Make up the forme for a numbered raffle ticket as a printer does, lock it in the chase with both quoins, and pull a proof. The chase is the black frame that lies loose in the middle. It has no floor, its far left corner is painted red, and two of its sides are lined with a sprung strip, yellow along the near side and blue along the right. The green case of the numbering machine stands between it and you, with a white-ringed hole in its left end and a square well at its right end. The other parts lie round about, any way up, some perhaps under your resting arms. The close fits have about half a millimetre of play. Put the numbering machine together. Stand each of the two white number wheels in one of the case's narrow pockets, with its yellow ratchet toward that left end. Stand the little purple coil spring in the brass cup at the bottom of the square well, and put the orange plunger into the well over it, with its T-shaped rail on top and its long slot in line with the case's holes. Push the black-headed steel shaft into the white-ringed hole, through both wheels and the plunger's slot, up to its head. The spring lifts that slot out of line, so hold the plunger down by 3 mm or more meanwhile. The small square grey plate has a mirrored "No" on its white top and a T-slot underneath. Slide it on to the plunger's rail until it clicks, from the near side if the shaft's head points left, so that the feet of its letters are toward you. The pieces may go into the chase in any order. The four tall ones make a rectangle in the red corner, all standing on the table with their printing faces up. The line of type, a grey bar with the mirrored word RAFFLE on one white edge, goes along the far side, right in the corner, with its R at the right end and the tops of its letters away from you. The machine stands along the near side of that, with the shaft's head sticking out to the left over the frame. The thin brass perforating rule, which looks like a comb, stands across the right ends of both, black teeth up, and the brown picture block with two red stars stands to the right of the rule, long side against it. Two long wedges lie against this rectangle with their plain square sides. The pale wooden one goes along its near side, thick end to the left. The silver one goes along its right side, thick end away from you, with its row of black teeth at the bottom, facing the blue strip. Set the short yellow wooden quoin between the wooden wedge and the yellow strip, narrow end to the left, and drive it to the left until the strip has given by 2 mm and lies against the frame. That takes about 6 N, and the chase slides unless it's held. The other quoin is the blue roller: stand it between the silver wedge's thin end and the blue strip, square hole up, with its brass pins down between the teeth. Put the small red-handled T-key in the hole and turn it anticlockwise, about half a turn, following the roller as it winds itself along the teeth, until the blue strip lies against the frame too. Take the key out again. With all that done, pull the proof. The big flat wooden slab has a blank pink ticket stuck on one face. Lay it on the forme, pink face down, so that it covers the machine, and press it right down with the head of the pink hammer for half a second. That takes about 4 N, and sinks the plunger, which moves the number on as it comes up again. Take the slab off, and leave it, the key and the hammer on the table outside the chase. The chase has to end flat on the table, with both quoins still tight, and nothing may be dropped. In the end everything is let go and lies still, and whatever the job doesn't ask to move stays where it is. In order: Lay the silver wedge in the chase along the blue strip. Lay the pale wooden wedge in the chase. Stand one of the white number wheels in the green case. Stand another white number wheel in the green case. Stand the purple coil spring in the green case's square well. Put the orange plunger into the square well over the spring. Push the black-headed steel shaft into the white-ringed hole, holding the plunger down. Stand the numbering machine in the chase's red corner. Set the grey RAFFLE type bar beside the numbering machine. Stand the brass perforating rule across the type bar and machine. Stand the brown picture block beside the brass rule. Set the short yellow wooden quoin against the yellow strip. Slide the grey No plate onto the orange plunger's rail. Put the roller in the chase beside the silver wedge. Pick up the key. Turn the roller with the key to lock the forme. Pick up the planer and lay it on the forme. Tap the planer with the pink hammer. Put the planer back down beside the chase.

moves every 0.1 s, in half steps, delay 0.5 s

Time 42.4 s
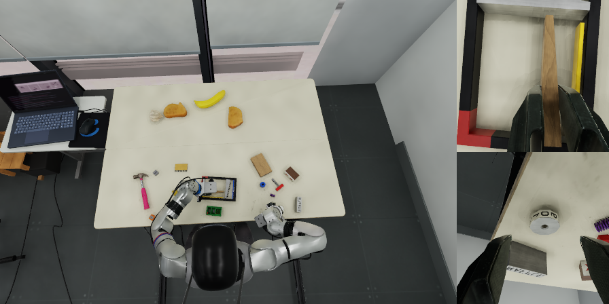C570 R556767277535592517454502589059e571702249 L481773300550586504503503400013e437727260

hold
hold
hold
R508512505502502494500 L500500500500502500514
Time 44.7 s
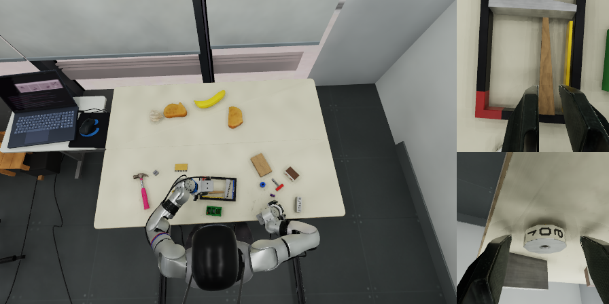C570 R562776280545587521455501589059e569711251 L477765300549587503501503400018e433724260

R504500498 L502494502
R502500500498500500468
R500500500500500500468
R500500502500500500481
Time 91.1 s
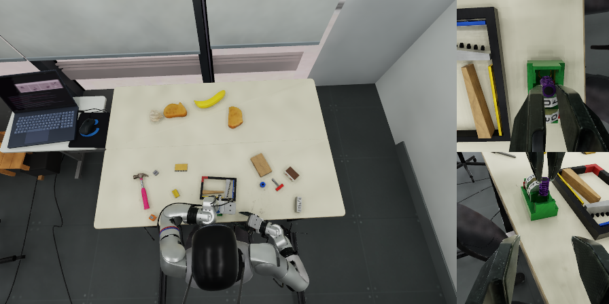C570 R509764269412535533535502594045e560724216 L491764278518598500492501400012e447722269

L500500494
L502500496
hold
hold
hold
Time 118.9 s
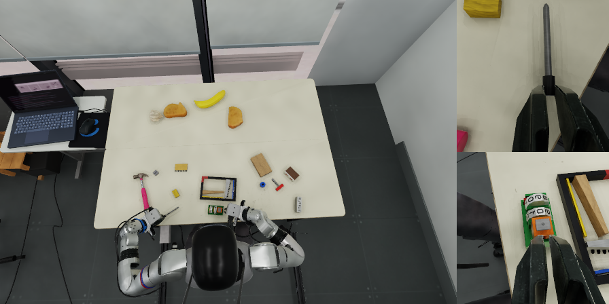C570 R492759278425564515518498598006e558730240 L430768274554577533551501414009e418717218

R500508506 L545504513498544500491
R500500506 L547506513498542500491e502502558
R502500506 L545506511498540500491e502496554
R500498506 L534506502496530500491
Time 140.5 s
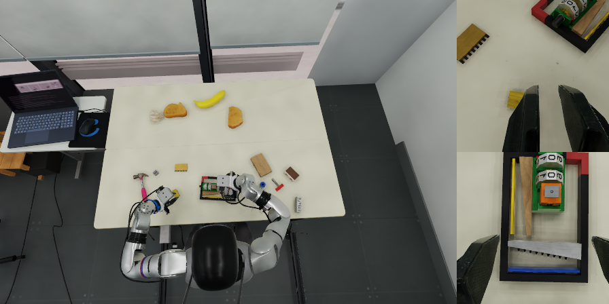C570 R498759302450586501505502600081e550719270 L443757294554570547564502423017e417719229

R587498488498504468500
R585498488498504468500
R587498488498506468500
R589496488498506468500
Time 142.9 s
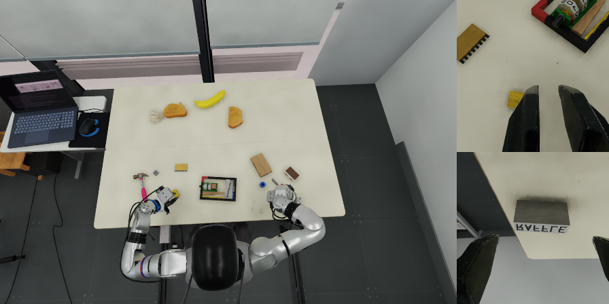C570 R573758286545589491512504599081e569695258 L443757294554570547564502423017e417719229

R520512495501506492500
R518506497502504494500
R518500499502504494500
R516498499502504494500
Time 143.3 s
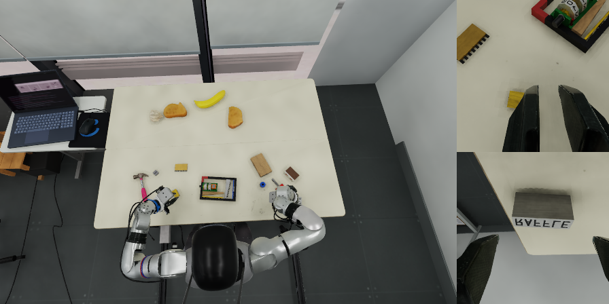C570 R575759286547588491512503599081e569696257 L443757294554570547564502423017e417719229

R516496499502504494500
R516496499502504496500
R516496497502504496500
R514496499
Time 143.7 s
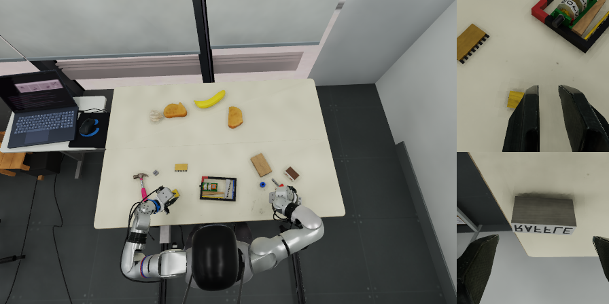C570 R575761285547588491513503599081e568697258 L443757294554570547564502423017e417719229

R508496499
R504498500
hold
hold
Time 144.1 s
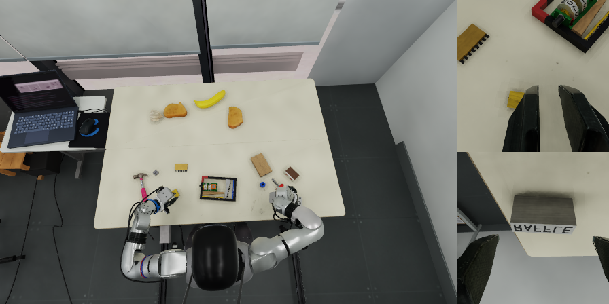C570 R576761285548587491513503599081e569697258 L443757294554570547564502423017e417719229

hold
R508512499
R516524497500502498500
R518532497
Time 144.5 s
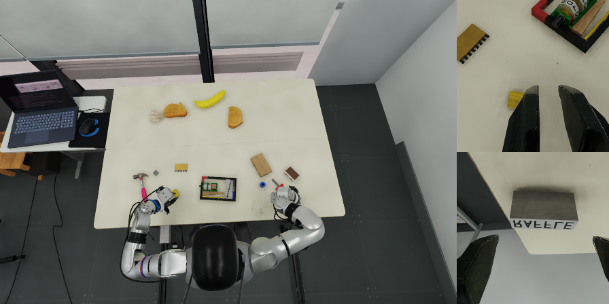C570 R577761285549587491514502599081e569697257 L443757294554570547564502423017e417719229

R512532499500504502500
R512526499
R506518498
R504514498
R502516498
R502516498
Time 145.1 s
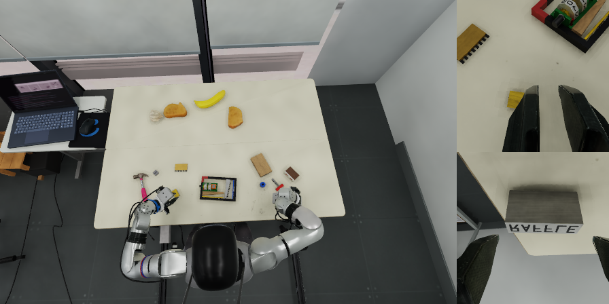C570 R581765285550586491515501599081e569699257 L443757294554570547564502423017e417719229

R502516498
R502516496
R502516496
R500510498
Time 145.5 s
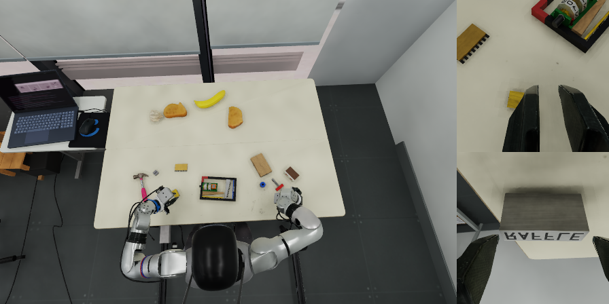C570 R583768285550586491516501599081e568701257 L443757294554570547564502423017e417719229

R496506500
R494504498498500502477
R496504498498500502477
R496504498498500500486
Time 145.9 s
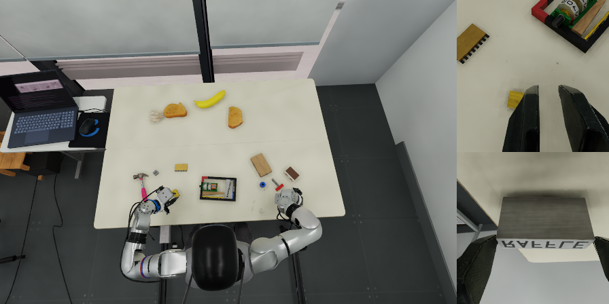C570 R584770284550586491516501599081e568702257 L443757294554570547564502423017e417719229

R496504498498500502489
R496504498498500502489
R496504498498500502489
R496502500
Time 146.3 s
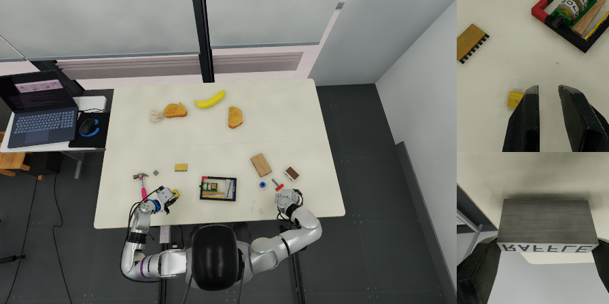C570 R584770284550586491516501599070e568702257 L443757294554570547564502423017e417719229

R496502500
R496502498
R496502500
hold
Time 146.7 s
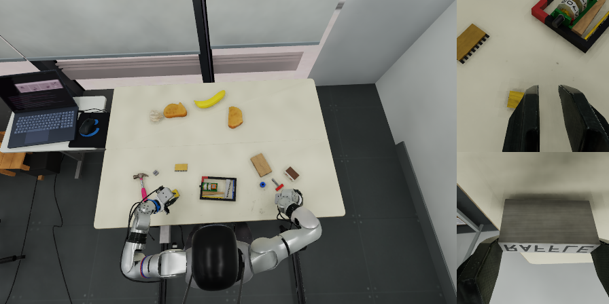C570 R584770285550586491517501599070e568702257 L443757294554570547564502423017e417719229

hold
R498486500 L501502514500488498540
R498468500 L500506530502476498540
R481458519502490504490 L499510542500466498540
R467454540504480506490 L499512546500464498532
R469466538504480504490 L500510532498472498520
R465478540504478504490 L500510528498474498508
R457486545504476506490 L498510530500472498500
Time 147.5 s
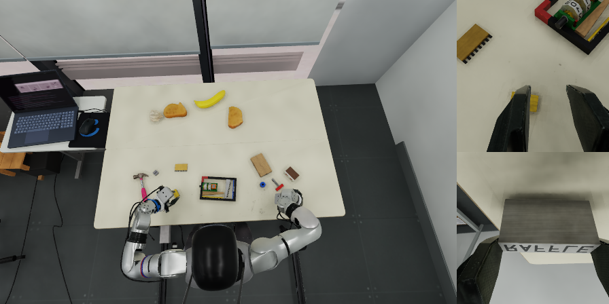C570 R582769284548587490515503599070e568701258 L443757297551569551568503427050e418720230

R454486549505474508490 L500508532500474496500
R450486549504472506490 L498510534500472498500
R444486550506472506490 L495510536500470498500
R446486550506474506490 L498510532500472498500
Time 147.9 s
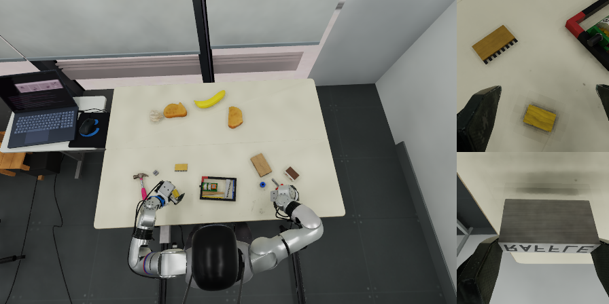C570 R576764289545589495505503600070e568698259 L442759304541568560581503442081e421725233

R447486546506474506490 L496510534500472498500
R442484548506472504490 L495510538500470498500
R445482544508472505490 L495510536500472500500
R441482542506472504490 L494510534500472502500
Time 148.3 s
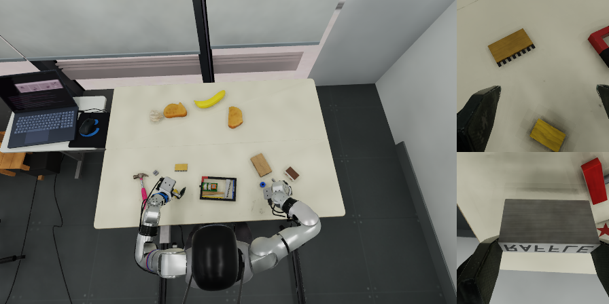C570 R565764297539592503486503599070e566699262 L442760311532566568590502456081e425729237

R439480544506470504490 L493510536502470502500
R439482542508472505490 L496510534502472500500
R439482540508472503490 L495514536502472500500
R435480540508470501490 L493516538502472502500
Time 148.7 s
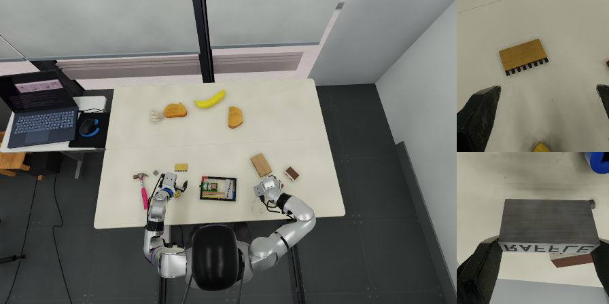C570 R554763304533594509469501595070e563700267 L442762318521565573596499473081e431732242

R437480538508472501490 L498514534502476500500
R437478534510472501490 L499516520502486502500
R433478533510470501490 L501518510
R436478532510472501490 L505514508
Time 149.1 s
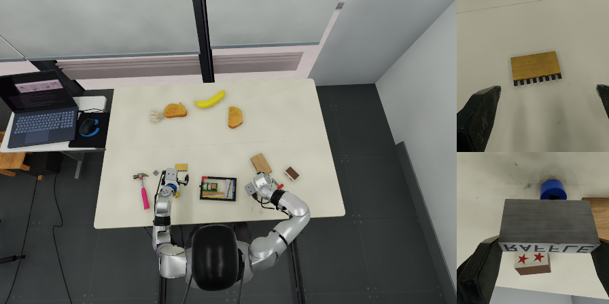C570 R543762309528595515454500589070e558701271 L441764324508565576600499491081e437735247

R438478530510472501490 L508508507
R432478529510470499490 L512502505
R438476528510472499490 L514498505
R434478525510470499490 L514496505
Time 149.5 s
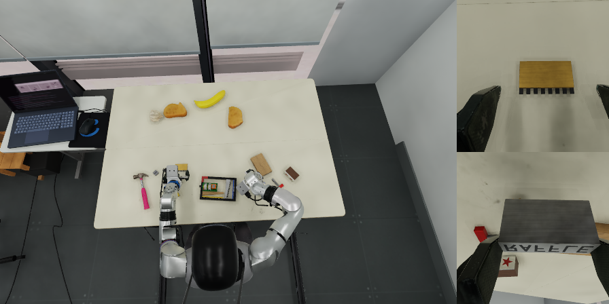C570 R531761313523595522437497578070e553702275 L440767327499565576600498503081e441736250

R432478525512470497490 L514496505
R438478522512474499490 L510496503
R434478519512472497490 L506494502
R432478519514470497490 L504494502
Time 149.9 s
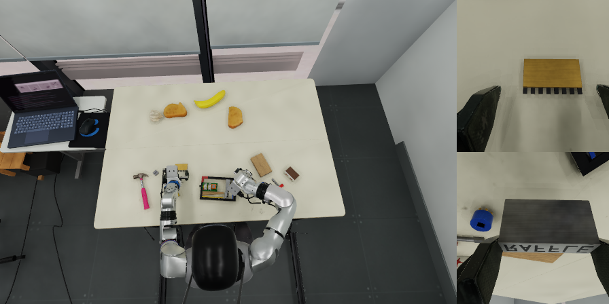C570 R518760316518595527423496564070e547702279 L439769328498565576600499504081e442736250

R439478518512474497490 L502498502
R437480516514472497490e457484511
R431480515517470493490
R441482512512474495490
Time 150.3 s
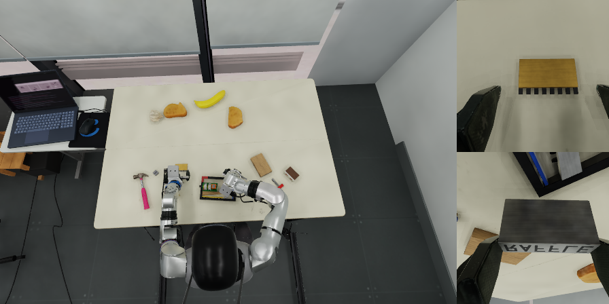C570 R508759317515594532414496551070e540702282 L440769328499564577600499502081e442736250

R441486506512474495490
R441482510517474493490
R443482508516476495490
R455494509514480495490
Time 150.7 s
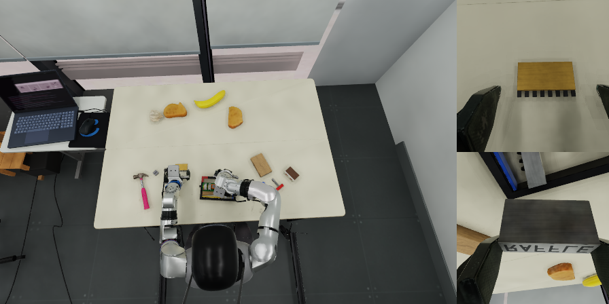C570 R495757318511591539405497532070e532701283 L440768328499564577600500502081e442736250

R467502510514486495490
R467502508512486497490
R481506509510492501490
R495510510506498500490
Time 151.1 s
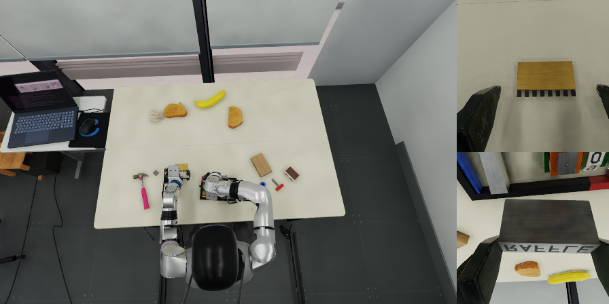C570 R485758316507589544401500515070e524701284 L440768328499564577600500502081e442736250

R495510508
R495500512506502502490
R495500510506502502490
R497502510506502504490
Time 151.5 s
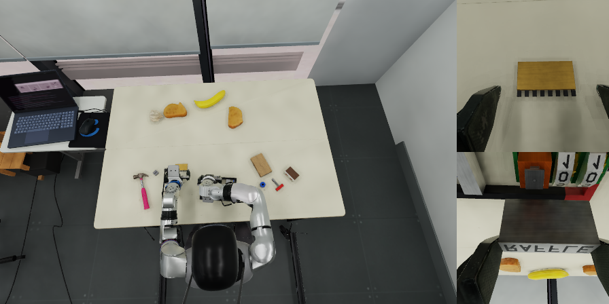C570 R480760316506587548400503507070e520703283 L440768328499564577600500502081e442736250

R495504508506500504490
R495504510506500502490
R495500512506500502490
R495494512506502502490
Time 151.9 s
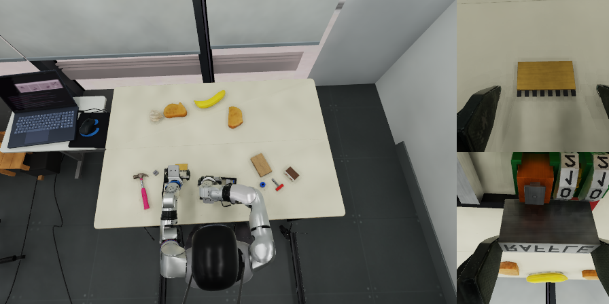C570 R481764315507587548400504507070e519705282 L440768328499564577600500502081e442736250

R497490510506502502490
R497490510506502502490
R495490510506500502490
R497490510
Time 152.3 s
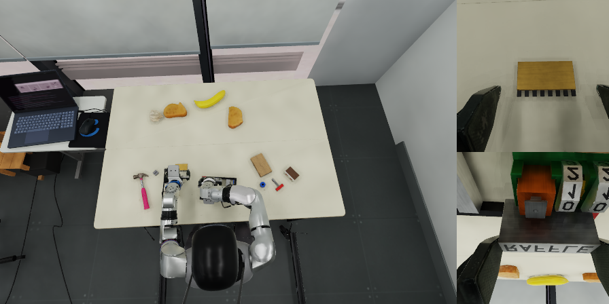C570 R480766315506587548400503506070e519706282 L440768328499564577600500502081e442736250

R497492508
R498492506
R498494504
R498494504
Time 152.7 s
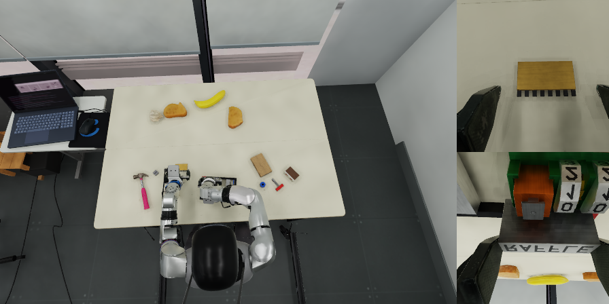C570 R480766315506587549400503507070e518706282 L440768328499564577600500502081e442736250

R498496504
hold
hold
hold
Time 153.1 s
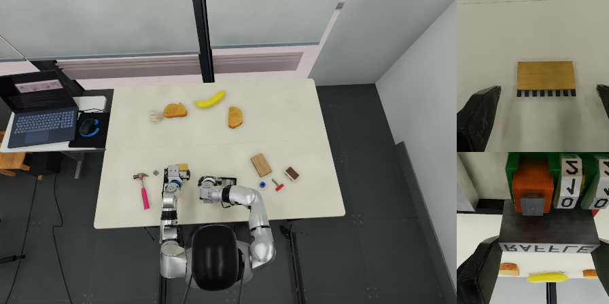C570 R480766316506586550400503507070e518706282 L440768328499564577600500502081e442736250

R498500498
R498502496
R496502496
R496502496
R496508496
R498514498
R500520498
R504522498
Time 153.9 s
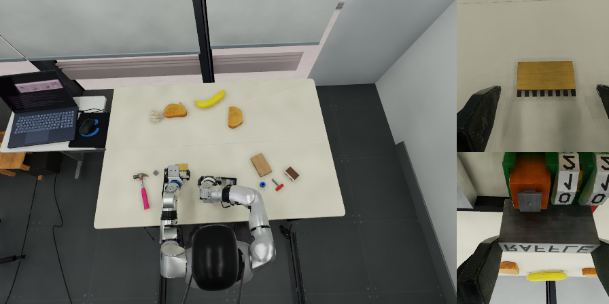C570 R480765316505586551400502507070e518706282 L440768328499564577600500502081e442736250

R502518496
R498516494
R496516494
R496514494
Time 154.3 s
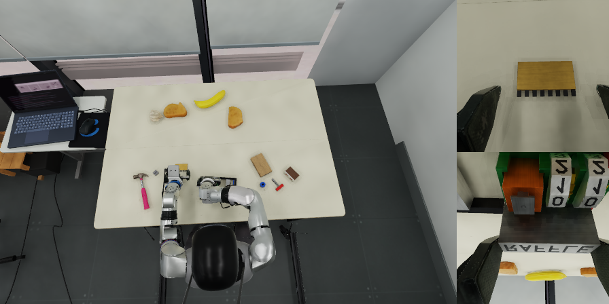C570 R479766316505586551400502507070e517707282 L440768328499564577600500502081e442736250

R498514494
R500512496
R500510496
R500508494
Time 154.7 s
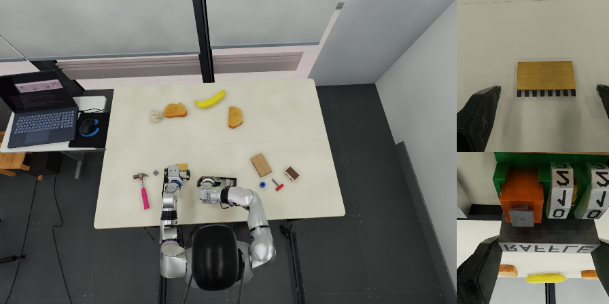C570 R479768316505586551400502507070e517708281 L440768328499564577600500502081e442736250

R500508494
R500508494
R500506496
R500504496
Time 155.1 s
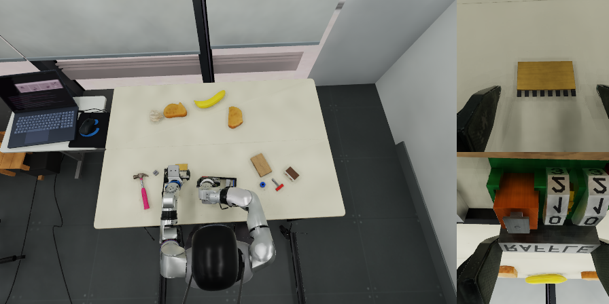C570 R478769316506586551400502507070e516709281 L440768328499564577600500502081e442736250

R500502498
hold
hold
R500502498500500500514 L501506508488500499500
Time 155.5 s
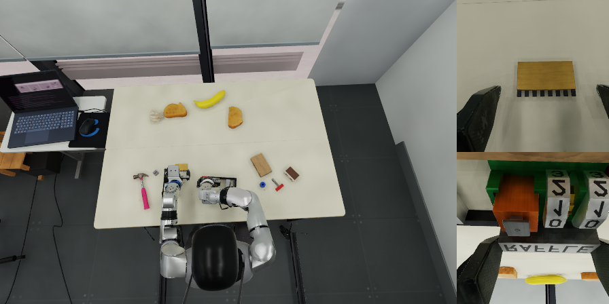C570 R478769315505586551400502507070e516709281 L440768328499564577600500502081e442736250

R500502498500500500505 L501514516474500500500
R500488500 L499528518462500499500
R502476500 L495540512454500501500
R502464500 L494540504464498501500
R506462502 L490538493476498502500
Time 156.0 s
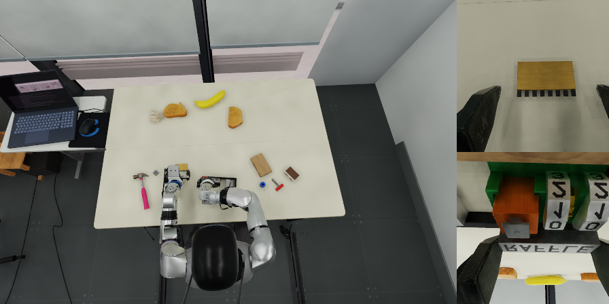C570 R478770315505586551400502507072e516709281 L441768329499564576600500502081e442734253

R506466500 L490528493488498501500
R506472500 L496514502
R504480500 L498506504
R504484500 L500504504
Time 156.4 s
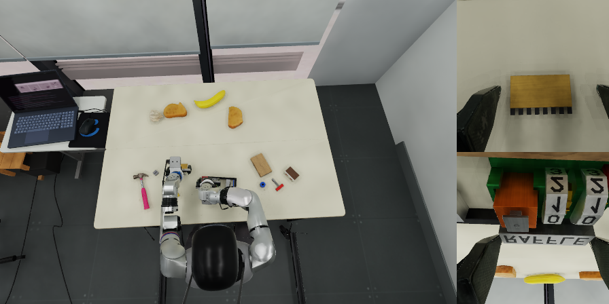C570 R478767315505585552400502506075e517707281 L442771334500578562600499501081e443728262

R506484500 L500504506
R508480503 L499506508
R508480503 L499506508
R508482503 L500506506
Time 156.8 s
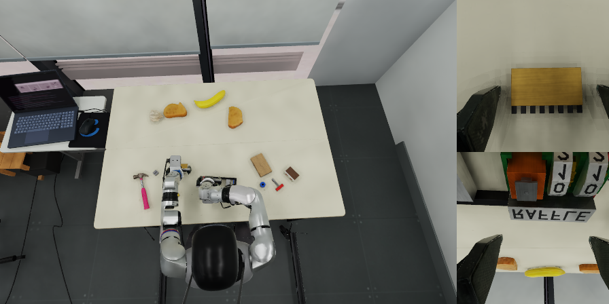C570 R479762315505585552400502506075e519704283 L441775333499582558600499502081e444725266

R506488502 L500504504498502502494
R502490502 L500500502498502502494
R500494502
R502494502
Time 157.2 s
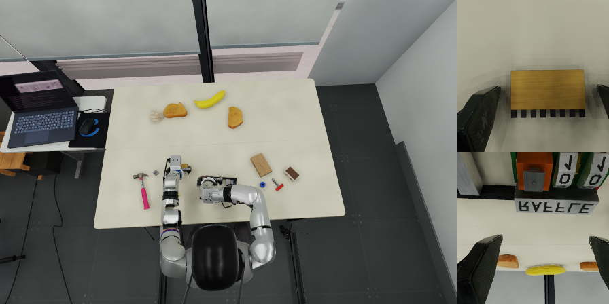C570 R481760315505585552400502506075e520703283 L441776334500582558600499502081e444724267

R502494502
R502494502
R500494502 L500500500500500500474
L498500500500500500474
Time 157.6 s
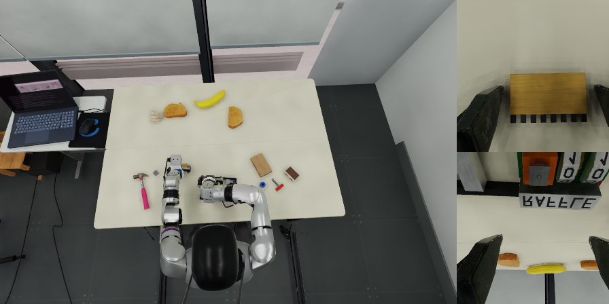C570 R481759315505585552400502506075e521702283 L441776335499582557600500502076e445723268

L498500500500500500485
L498500500500498500489
L498500500500498500489
L498500500500500500489
